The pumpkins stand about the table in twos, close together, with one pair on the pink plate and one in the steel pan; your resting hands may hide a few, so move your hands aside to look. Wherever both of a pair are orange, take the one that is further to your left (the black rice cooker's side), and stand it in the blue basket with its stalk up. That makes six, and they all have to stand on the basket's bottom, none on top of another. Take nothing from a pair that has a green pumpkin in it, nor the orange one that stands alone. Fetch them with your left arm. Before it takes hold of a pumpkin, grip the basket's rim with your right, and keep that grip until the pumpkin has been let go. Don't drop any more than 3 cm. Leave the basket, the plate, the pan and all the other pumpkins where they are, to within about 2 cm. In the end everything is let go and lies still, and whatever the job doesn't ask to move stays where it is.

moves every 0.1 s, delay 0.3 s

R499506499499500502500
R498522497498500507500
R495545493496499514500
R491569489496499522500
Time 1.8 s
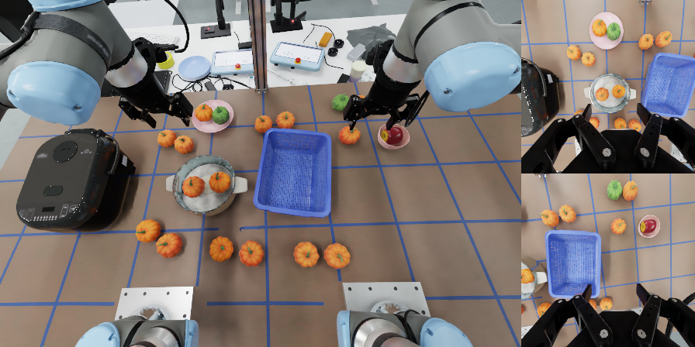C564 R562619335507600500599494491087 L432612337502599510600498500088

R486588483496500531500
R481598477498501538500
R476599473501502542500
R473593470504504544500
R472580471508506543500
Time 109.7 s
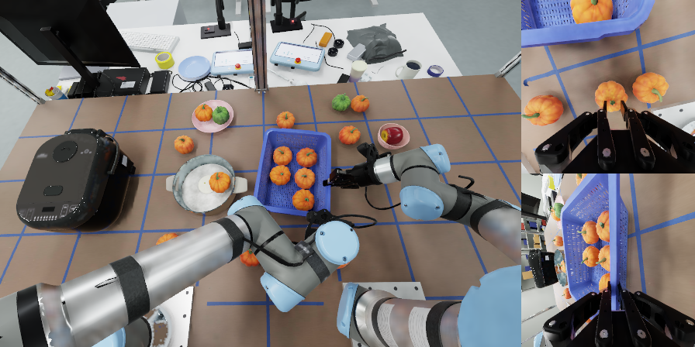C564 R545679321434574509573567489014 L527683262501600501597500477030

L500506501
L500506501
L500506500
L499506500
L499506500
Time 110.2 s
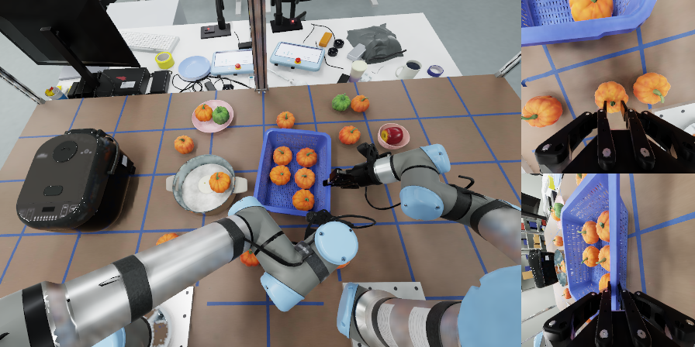C564 R545679321434574509573567489014 L527684262501600501597500477030

L499506500
L499505500
L499504500
L499503500
L499502500
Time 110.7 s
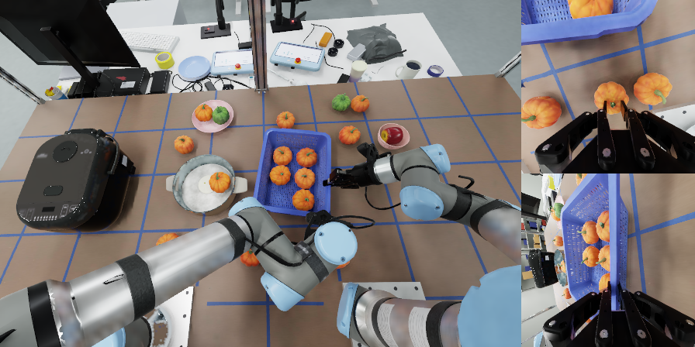C564 R545679321434574509573567489014 L527685262501600501597500477030

hold
hold
hold
hold
hold
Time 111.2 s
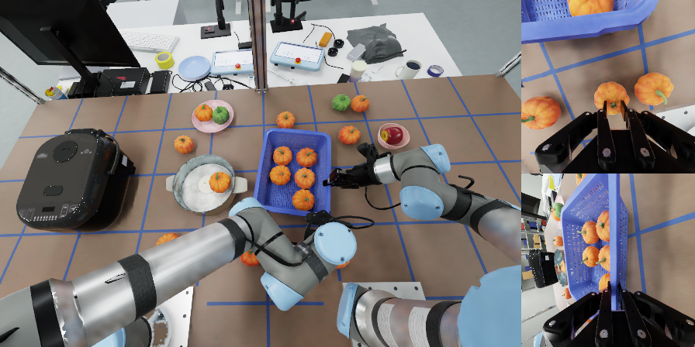C564 R545679321434574509573567489014 L527686262500600500597500477030

hold
L500500500500501500471
L500500500500501500471
L500500500500501500471
L500499500
L500499500500500500485
L500499500500500500494
L500480501500500500495
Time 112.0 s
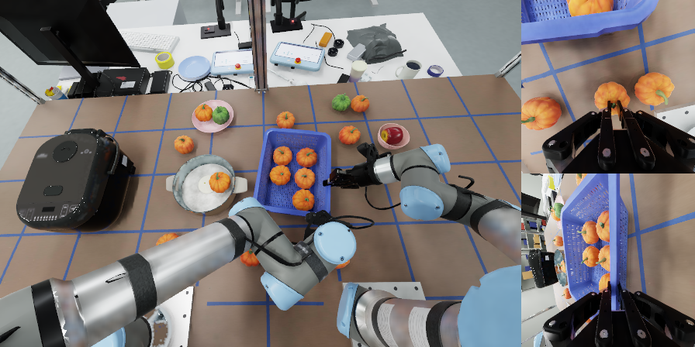C564 R545679321434574509573567489014 L527686262500600500597500476006

L499460502500500500495
L497442511
L494431519
L489430530
L485431539
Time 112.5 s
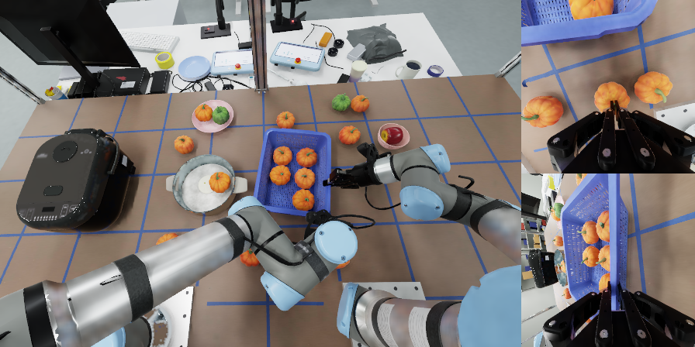C564 R545679321434574509573567489014 L526681263500600500597500476005

L481435547
L478439553
L482455542
L488469530
L493482517
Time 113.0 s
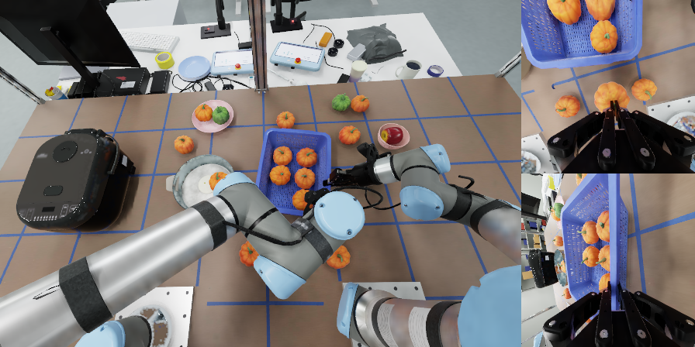C564 R545679321434574509573567489014 L522661273500600500597500476005

L497490509
L499494504
L500496502
L501497501
hold
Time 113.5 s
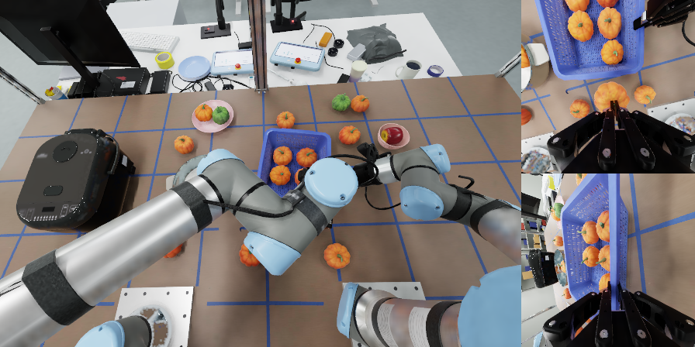C564 R545679321434574509573567489014 L519654280500600500597500476005

hold
hold
hold
hold
L494501522500495500496
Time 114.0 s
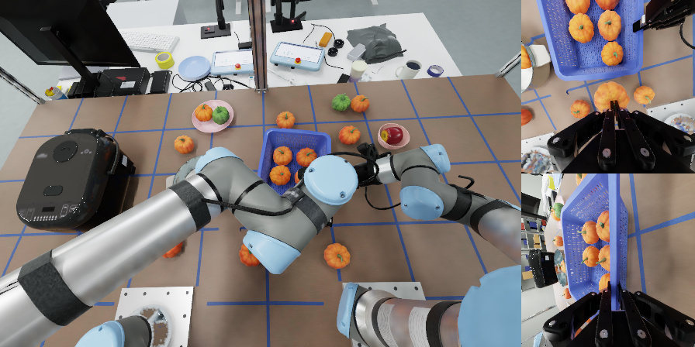C564 R545679321434574509573567489014 L519653281500600500597500476005

L476500570500484500496
L454501616500474500496
L456502606499476500496
L453502602499477500496
L465502569499484501496
L477502544499490501496
L486502524500494501496
L493502512500497500496
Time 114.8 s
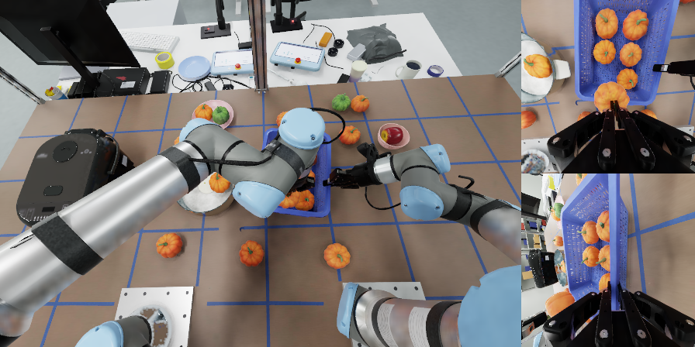C564 R545679321434574509573567489014 L508653309500600500600500498005

L496502506
L498502503
L499502501
hold
hold
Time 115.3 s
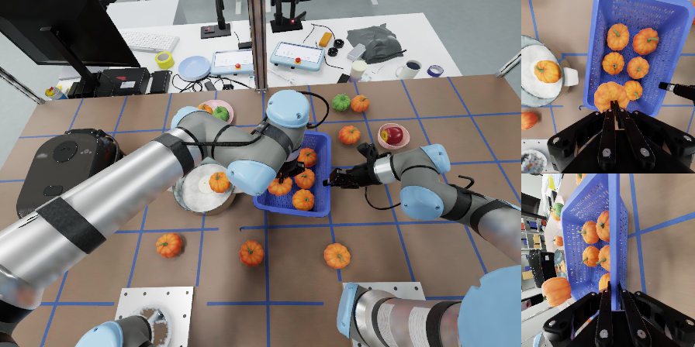C564 R545679321434574509573567489014 L505653315500600500600500503005

L500501498
hold
hold
hold
hold
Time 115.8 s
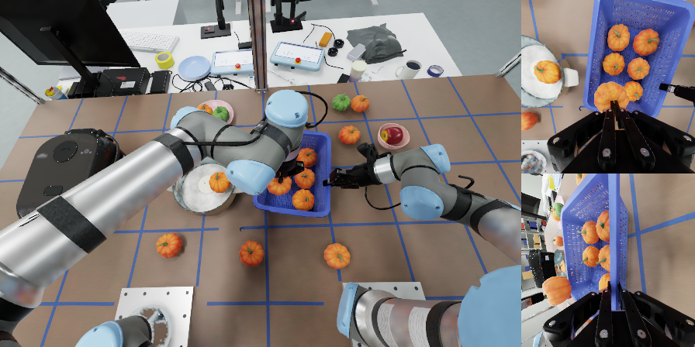C564 R545679321434574509573567489014 L505654315500600500600500504005

hold
L500505500
L500511500
L500517500
L500522501
L500519501
L500520501
L500521501
L500523501
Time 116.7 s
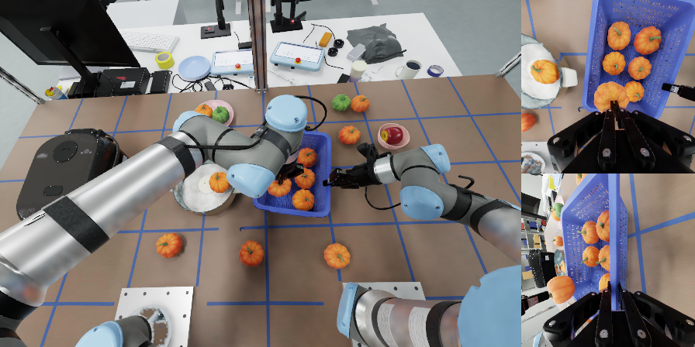C564 R545679321434574509573567489014 L505658315500600500600500503005

L500524501
L500520500
L499520500
L499521500
L499522501
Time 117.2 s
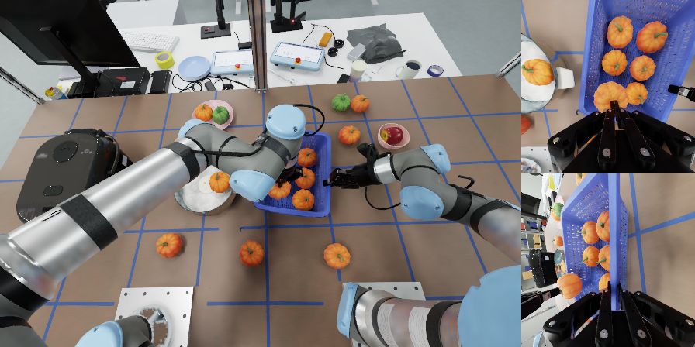C564 R545679321434574509573567489014 L505664315500600500600500503005

L500524501
L500520501
L500519501
L500518501
L499518501
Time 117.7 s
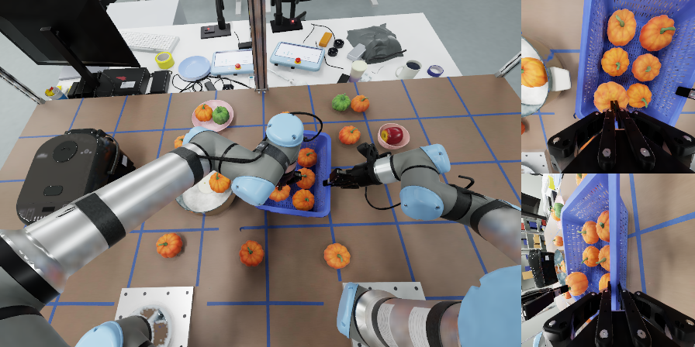C564 R545679321434574509573567489014 L505670315500600500600500503005

L499518501
L499517501
L499516501
L499513501
L499512501
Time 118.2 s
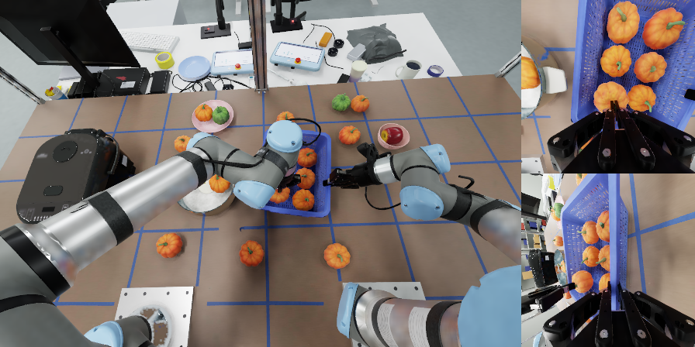C564 R545679321434574509573567489014 L505675315500600500600500503005

L499511501
L499511501
L500510501
L500509501
L500508501
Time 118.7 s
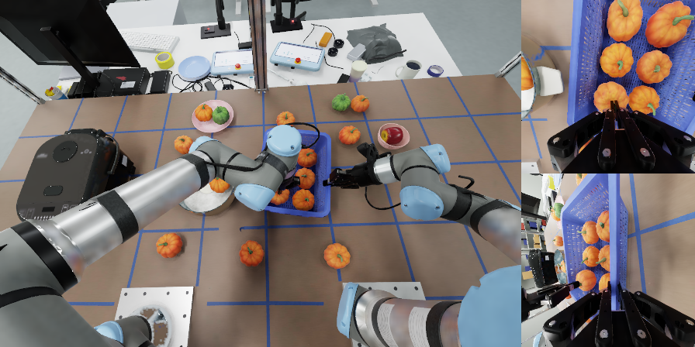C564 R545679321434574509573567489014 L505678315500600500600500503005

L499508501
L499507501
L499507501
L499506501
L499506501
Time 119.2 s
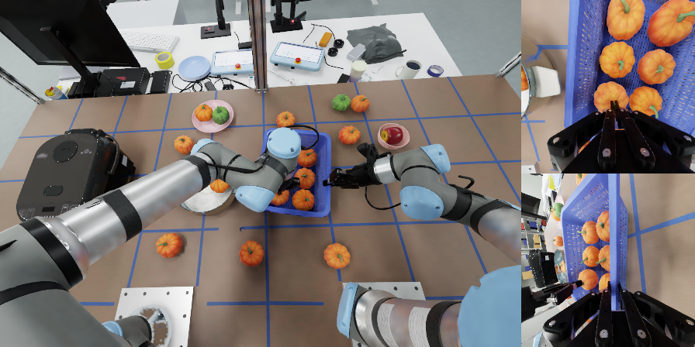C564 R545679321434574509573567489014 L505681315500600500600500503005

L499506501
L499505501
L499505501
L499505501
L499505501
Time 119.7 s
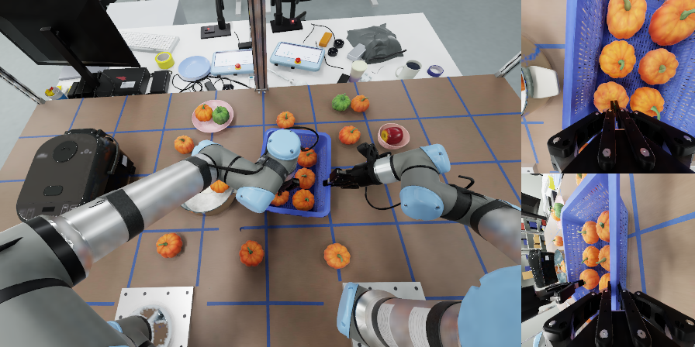C564 R545679321434574509573567489014 L505682315500600500600500503005

L499506501
L500506501
L500505501
L500504501
L499503501
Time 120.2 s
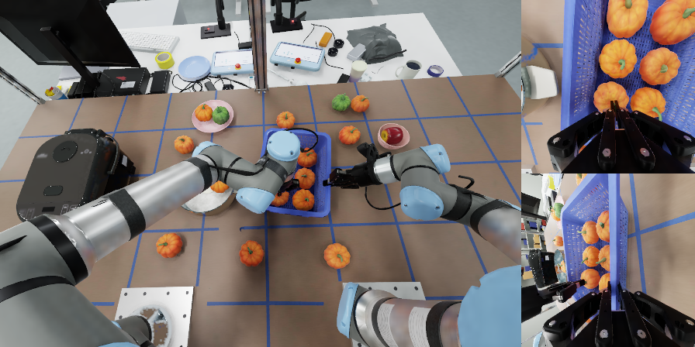C564 R545679321434574509573567489014 L505683315500600500600500503005

L499502501
hold
hold
hold
hold
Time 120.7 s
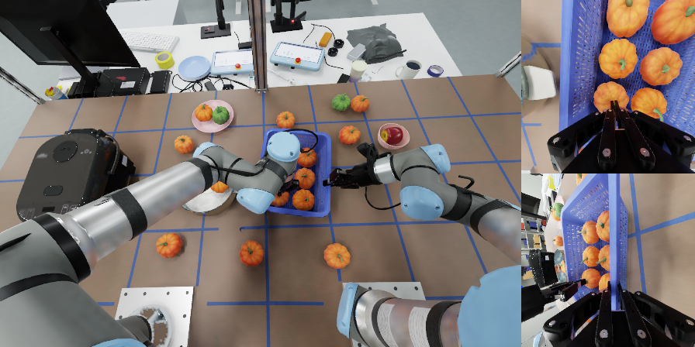C564 R545679321434574509573567489014 L505684315500600500600500503005

hold
L500499500500500500525
L500499500500500500525
L500499500500500500525
L500499500500500500525
L500476500500500500513
L501454500
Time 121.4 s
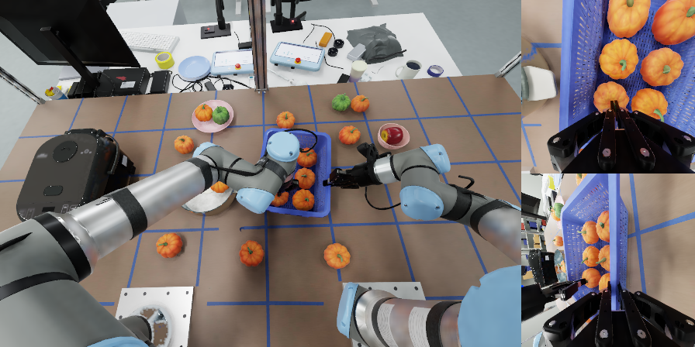C564 R545679321434574509573567489014 L505685315500600500600500503017

L501431501
L501417501
L501409500
L501428500
L501427499
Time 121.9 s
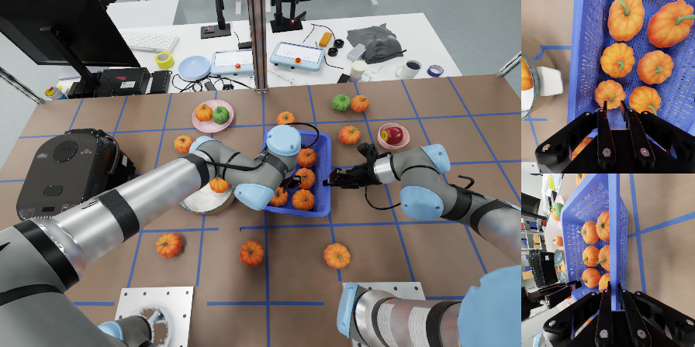C564 R545679321434574509573567489014 L504674315500600500600500503029

L500447499
L500463499
L500478499
L501488500
L501493500
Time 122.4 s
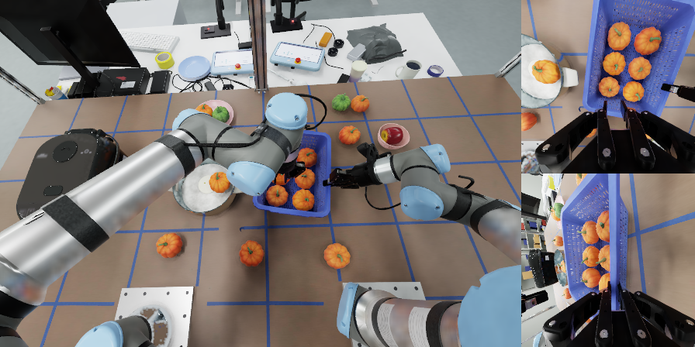C564 R545679321434574509573567489014 L504653315500600500600500504029

L501496500
hold
hold
hold
L500502500
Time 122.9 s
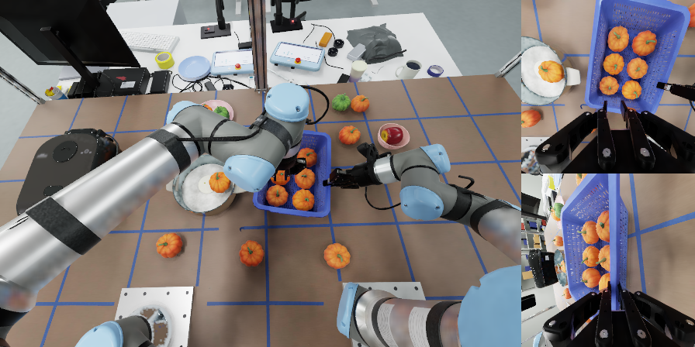C564 R545679321434574509573567489014 L505650315500600500600500503029

L500502500
L500502500
L500502500
L500502500
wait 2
R500500500500500500540
R500500500500500500540
R500500500500500500540
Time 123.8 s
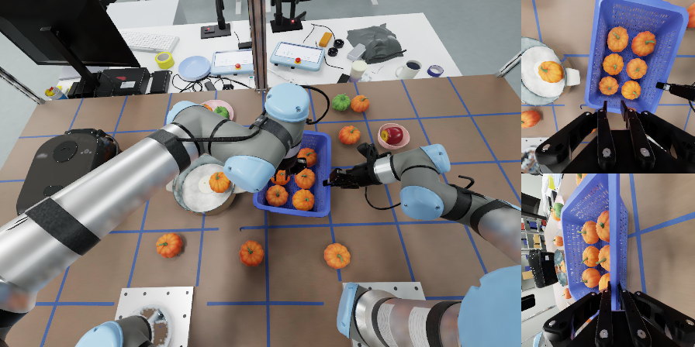C564 R545679321434574509573567489014 L505650315500600500600500503029

R500500500500500500540
R510484499500500500535
R520469497500500500519
R527452496
R531441496
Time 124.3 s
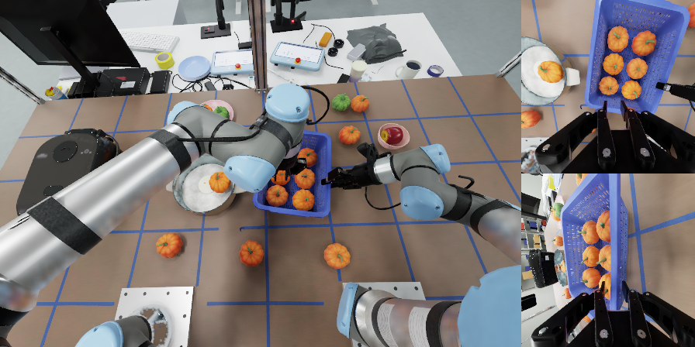C564 R545679321434574509573567489053 L505650315500600500600500503029

R530433496
R528429496
R521445496
R514462497
R508478498
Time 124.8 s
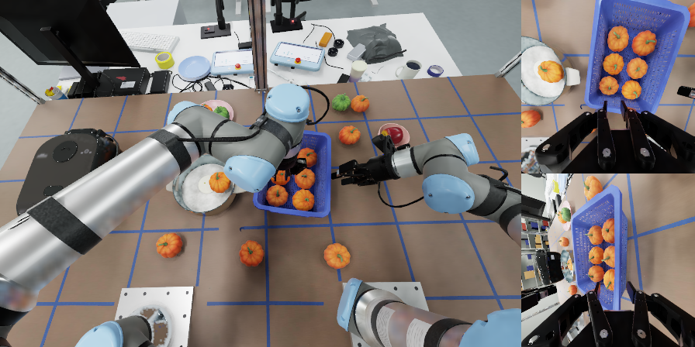C564 R553665320434574509573567489056 L505650315500600500600500503029

R504489499
R502494499
R501497500
hold
hold
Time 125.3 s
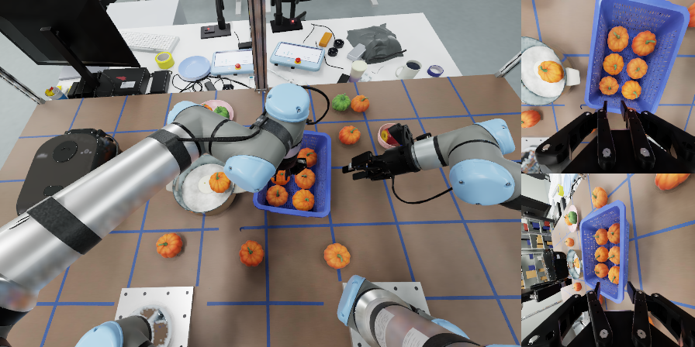C564 R557653319434574509573567489056 L505650315500600500600500503029

R499502500
R499502500
R499502500
R499502500
R499502500
hold
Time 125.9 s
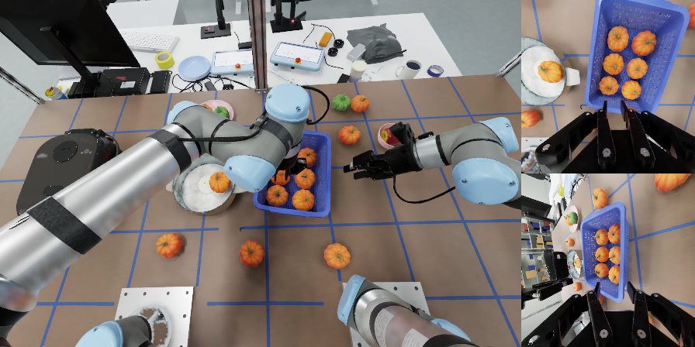C564 R557653319434574509574567489056 L505650315500600500600500503029

hold
hold
hold
hold
hold
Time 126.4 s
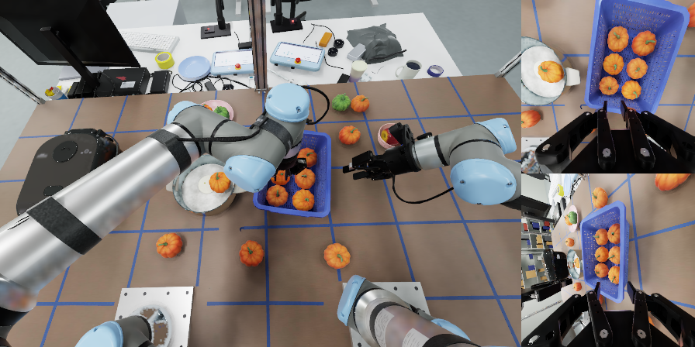C564 R557653319434574509574567489056 L505650315500600500600500503029

hold
hold
hold
hold
hold
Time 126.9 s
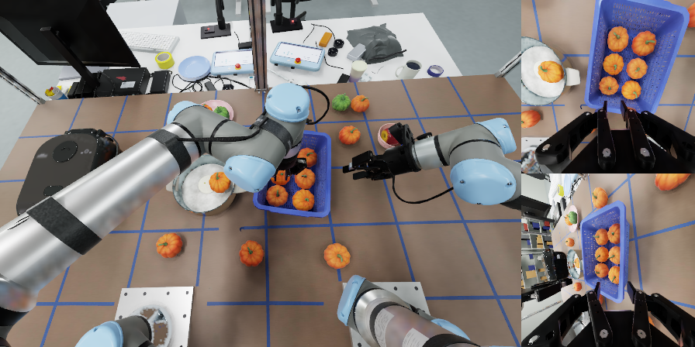C564 R557653319434574509573567489056 L505650315500600500600500503029

hold
hold
hold
hold
hold
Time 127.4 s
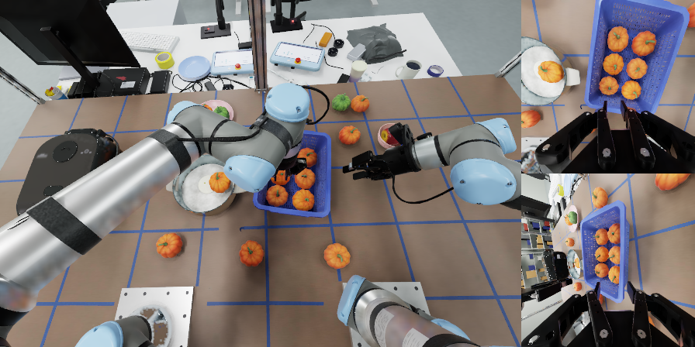C564 R557653319434574509573567489056 L505650315500600500600500503029

done
